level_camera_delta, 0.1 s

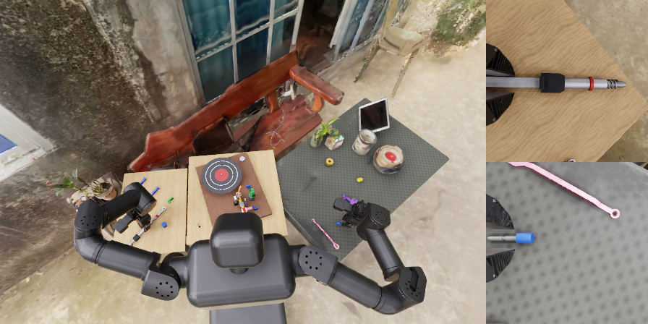R 495 1245 337, -9 100 3, 41 1 91, 22. L -537 1268 320, -17 96 -21, -79 0 61, 20. Camera 1300, -2 87 49, 100 2 0

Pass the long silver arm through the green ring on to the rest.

R500500500500500500499 L502500499500500500480
